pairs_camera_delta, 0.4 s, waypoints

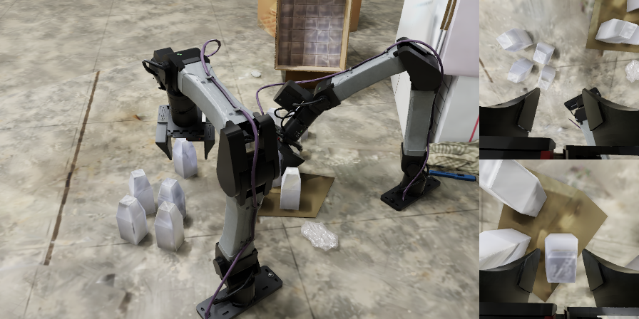R 112 12 1290, -60 75 29, -32 -55 77, 78. L -121 -16 1030, -1 53 85, 100 -1 1, 78. Camera 836, 0 -81 -59

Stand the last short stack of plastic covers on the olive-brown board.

R: position x=+9 y=-94 z=-38 rotation rx=+0.2 ry=+0.9 rz=-0.9 grip=+1 | L: position x=+0 y=+0 z=+0 grip=+1
